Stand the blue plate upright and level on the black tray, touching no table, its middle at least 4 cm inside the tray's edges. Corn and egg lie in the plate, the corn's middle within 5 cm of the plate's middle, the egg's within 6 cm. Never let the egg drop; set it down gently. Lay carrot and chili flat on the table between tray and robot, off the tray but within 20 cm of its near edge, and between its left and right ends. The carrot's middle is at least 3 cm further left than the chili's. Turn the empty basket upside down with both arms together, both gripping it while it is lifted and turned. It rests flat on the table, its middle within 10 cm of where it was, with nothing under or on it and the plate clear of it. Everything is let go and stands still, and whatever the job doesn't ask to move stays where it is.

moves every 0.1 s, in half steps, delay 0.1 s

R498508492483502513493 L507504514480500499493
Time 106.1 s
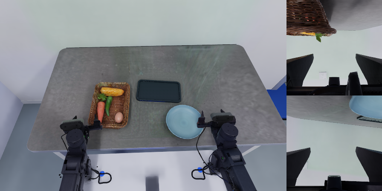C555 R582689360503524597401511500088 L425688353489524596401500489088

R495516484469504527493 L515506527462502496493
R491518472450506546484 L522498547442502493484
R488520465437508559487 L527500557426500492487
R484528459429508567481 L531512558416500492481
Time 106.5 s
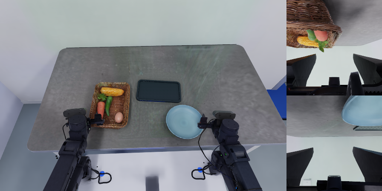C555 R582694356500548588400494503073 L429689359492554584400499491073

R480528457429508567487 L530522547414500492487
R476524457431506567482 L526522533426500492486
R476522459431506565487 L525518519438502493491
R480516467443504555486 L518514509454502496492
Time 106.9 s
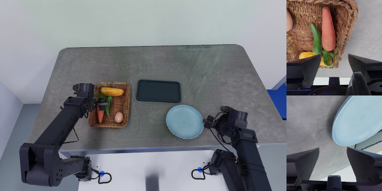C555 R579701347477580556412459522050 L434691370495588548400499492053

R483508473454504546492 L514510505466500496500
R489500483470502531492 L510508500478500499500
R490498490481500521500 L508504500484500499500
R494494496489498514500 L506502500490500500500
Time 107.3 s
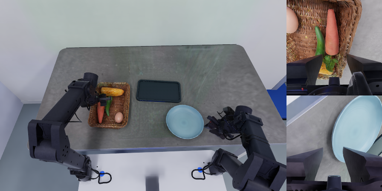C555 R576705341457584533426446541036 L435692372497595530400499493047

R496494500492498510500 L504502500
R500492504498500506500 L502504498
R500490506 L504502498
R500490506 L504502500
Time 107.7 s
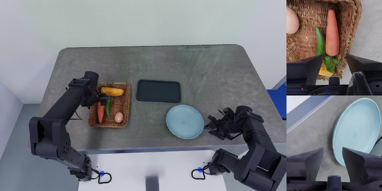C555 R576705340453583528429445544035 L436692372497596528400499493047

R500490506
R500490506
R500492504
R500496502
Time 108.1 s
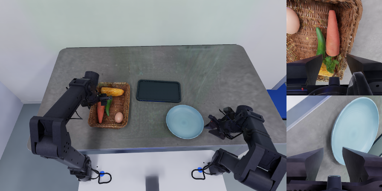C555 R576704341452583529429444543035 L436693372497596527400499493047

hold
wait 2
L498528498
L496554498
R488520507 L496570498
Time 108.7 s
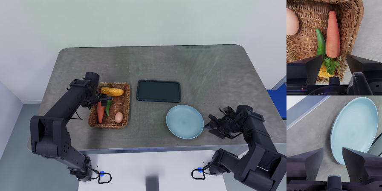C555 R576704341452583529429444543035 L436696371497596527400499493047

R475542515 L496570504
R475546517 L498554508
R483538519 L496540508
R491526516 L494526504
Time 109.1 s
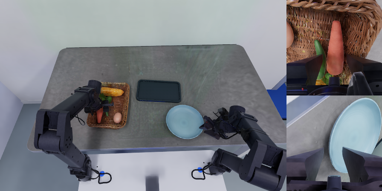C555 R571710343451582528429443541035 L436708371498596526400500493047

R496520510 L492518502
R500512504498502498465 L492510500502498502460
R502508500498502498465 L492506500500498502460
R502504500498502498480 L492502500500500502464
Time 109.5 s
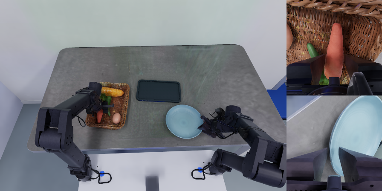C555 R570713345451582528429443542013 L436710371498596527400500493036

R502504500500502498495 L492504500500500502465
R502504500500500498495 L494504498500500502466
R502504500500500498495 L496502498500500502466
R502480500 L496476498
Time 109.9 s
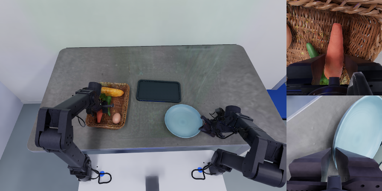C555 R570713345451582528429443542006 L436711372498596528400500493035

R502458498 L496448498
R498452498 L496426500
R494458498 L498420500
R494470496 L498440494
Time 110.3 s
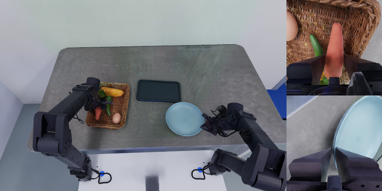C555 R571707345453583529428445542006 L436701372498596528400500493035

R496476498 L498458494
R498486500 L498474494
R498492502 L498478498
R498496502 L498486500
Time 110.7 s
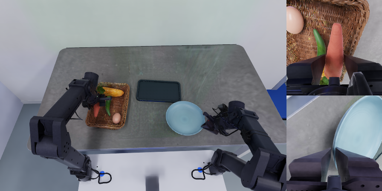C555 R571703344453583528428445543006 L436693371497596527400499493035

R498496502 L500492500
R498494502 L500496500
R498496502 L500496502
R498496502 L500494502
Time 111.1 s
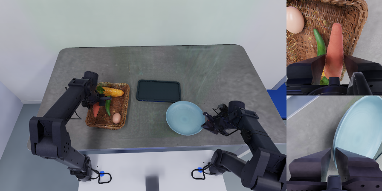C555 R571703344453583528428445543006 L436693371497596527400499493035

R496498502 L500494502
R496498502 L500496502
hold
hold
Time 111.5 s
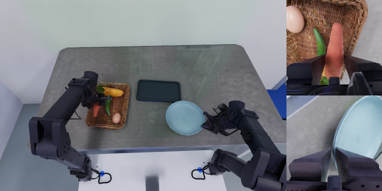C555 R570703344452583528429444543006 L436692371497596527400499493035

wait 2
R489500523
R476500545
R464498574
R460500590
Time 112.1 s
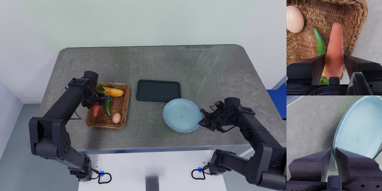C555 R566703350450582527428443541006 L436692371497596527400499493035

R457500598500506496495 L530498495500506500490
R459502598500506496495 L563496491500514500490
R459502598502506496495 L611496485500522498490
R457502596502506496495 L637498481500526500490
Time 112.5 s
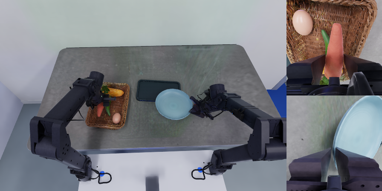C555 R557703367450583526428444542006 L444692371499596528400499501035

R457502596 L653506479498530500490
R457502596 L651514477498530500490
R459504594 L649520479500528500490
R457506594 L649522481500528500490
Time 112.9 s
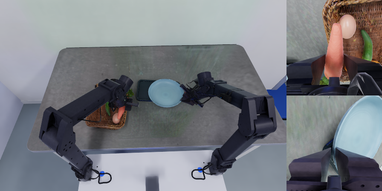C555 R547702386451583527429444542006 L474693367505596527403499523035

R473526567 L651524483500530500490
R486546539 L651526481500530500490
R499550518 L643534481500528500490
R503540512 L633542482500526500490
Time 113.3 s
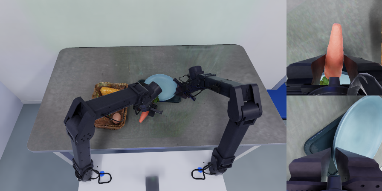C555 R541707396451583527429444543006 L504697363511596525410499544035

R506528506 L581562490500516500490
R506526502 L532580498500506500490
R506518502500502496521 L506570504
R508512504500502496521 L502552504
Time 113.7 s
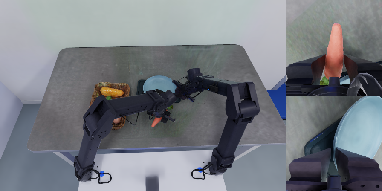C555 R541711397451583528429444542009 L518709360514596523415499553035

R508510502500502496515 L502532504
R508512500 L500526504
R508512500 L496518502500500502514
R508512498 L496512500500500502514
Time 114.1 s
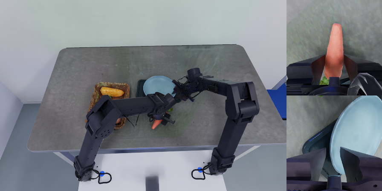C555 R541711398451582528429443542026 L519714361514596524415499553035

R508512498 L496508500500500502512
R508508498 L496508500
R504504500 L494508500
L496508500
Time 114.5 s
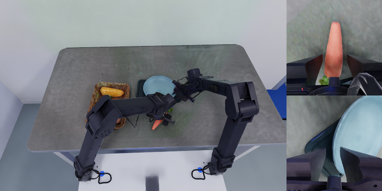C555 R542712398452583528429444543026 L519714361514596524415499553048

L496508500
L498506502
hold
hold
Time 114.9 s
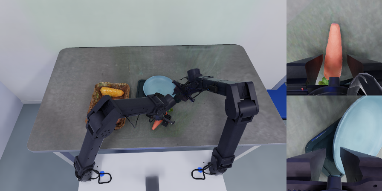C555 R542712398452583528429445543026 L518715361514596524415499553048

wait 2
R512482493 L496470494
R523462487 L492442490
R533434482 L475402489500496500500
R533420478 L458382490498492500500
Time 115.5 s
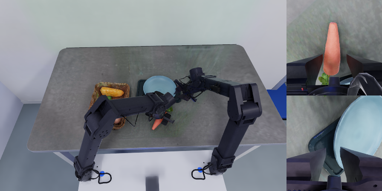C555 R545708396453584528429445544026 L517708360513596524415499553048

R523422483 L409416512494478502500
R513434487 L370460534490468504500
R505454488 L352494543488462505500
R502464492 L356498543488464501500
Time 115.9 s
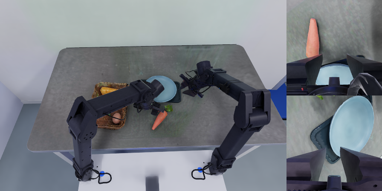C555 R549694394453584529429445544026 L499694365509597524408499539048

R500476494 L360498545488466499505
R500480496 L360498547490466500505
R500486498 L364498543490468500505
R500488500 L368498542490468500500
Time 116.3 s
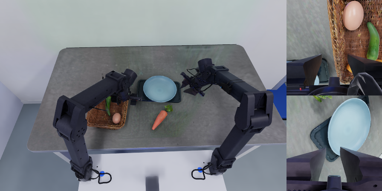C555 R549691394453584528429446544026 L470695376502598519401499514052

R500492500 L392496535490474500500
R498492500 L415498528492480500500
R498492500 L445498517494488498500
R498492500 L461498510496490498500
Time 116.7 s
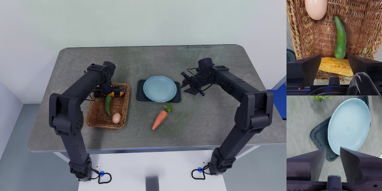C555 R549691394453584528429446544026 L449695383498599514400498496054

R498494500 L482496505496494498500
L488498503
L496498500
L502498498
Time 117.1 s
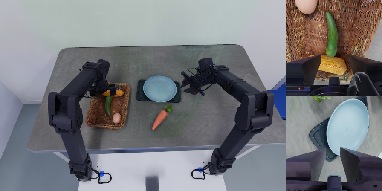C555 R549690394453583528429445544026 L444695385497599513400498492054

L506496496
L506496496
L506496496
L506496498
L504498498
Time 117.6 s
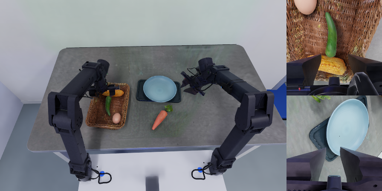C555 R549690394453583528429445543026 L444695385497599512400498492054

hold
hold
hold
L502526496
L504552492
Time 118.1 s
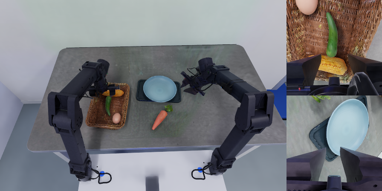C555 R549690394453583528429445543026 L444695384498599512400499492054

L504568496
L502572504504502500500
L502558508
L502540508
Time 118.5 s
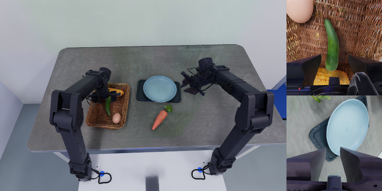C555 R549690394453583528429445543026 L444707382498599511400499493054

L500524508
L500520504
L500512504500500500460
L498506502500500500460
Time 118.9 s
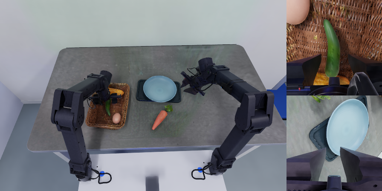C555 R549690394453583528429445543026 L445712383498599513400499494047

L498502502500500500460
L498502502500500500473
L498502502500498500474
L498502502500498500475
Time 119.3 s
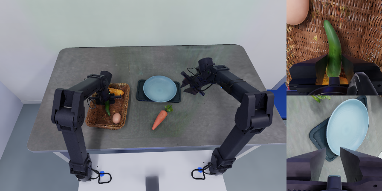C555 R549690394453583528429445543026 L445712383498599512400499494026

L498502502500498500475
L498472502
L500444500
L500422498
L498416496
L498436492
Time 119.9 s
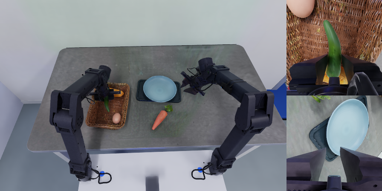C555 R549690394453583528429445543026 L445701385498599514400499494026

L498456490
L498474490
L498480494
L500486496
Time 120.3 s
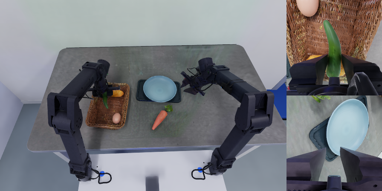C555 R549690394453583528429445543026 L445694384498599512400499494026

L500492498
L500496498
hold
hold
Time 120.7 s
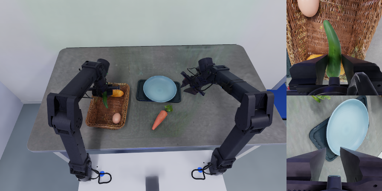C555 R549690394453583528429445543026 L445693384498599512400499493026

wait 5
L524486493500506500490
L547474488500510500490
L587456478500518500490
L612448469500520500490
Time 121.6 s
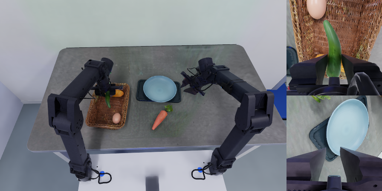C555 R549690394453583528429445543026 L451689382499599513400499498026

L630456460500524500490
L632468458498524502490
L632486460498524504490
L634498462498524504490
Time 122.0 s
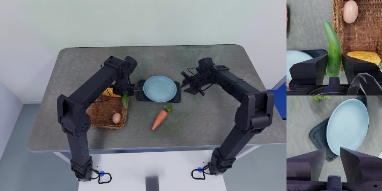C555 R549690394453583528429445543026 L477680376503599514401500516026

L634512462498524504490
L634522462498524504490
L630538464500522504490
L628550466500522504490
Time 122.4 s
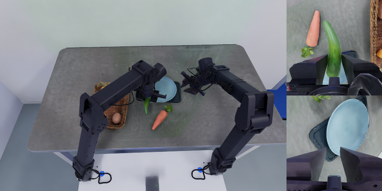C555 R549690394453583528429445543026 L505682368504599512406500533026

L622568470500522502490
L616580470500522502490
L597590479502518502490
L583594482502516502490
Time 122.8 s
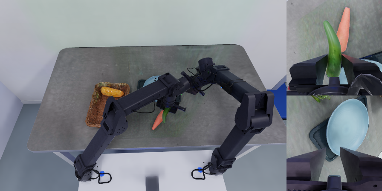C555 R549690394453583528429445543026 L529695361505599511412500547026

L546588496502508502490
L518582503
L504562508
L502546508
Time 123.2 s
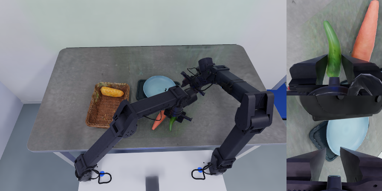C555 R549690394453583528429445543026 L537710359505599510414499552025

L500530508
L498524508
L498516508502500500514
L496512506502500500514
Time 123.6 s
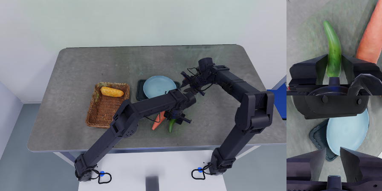C555 R549690394453583528429445543026 L537715359506599511414500551026

L496508506502500502511
L498502506
L498502506
L496506504
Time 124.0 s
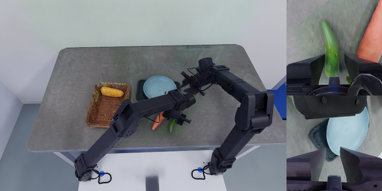C555 R549690394453583528429445543026 L537715359506599511414500551038

L498504504
L498504504
L498504502
hold
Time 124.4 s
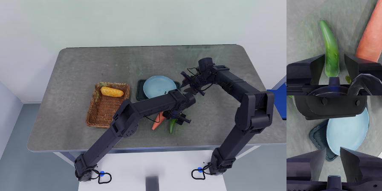C555 R549690394453583528429445543026 L537716360505599512414499551038

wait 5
L498474498
L498446496
L484408495498506498500
L470382497496512498500
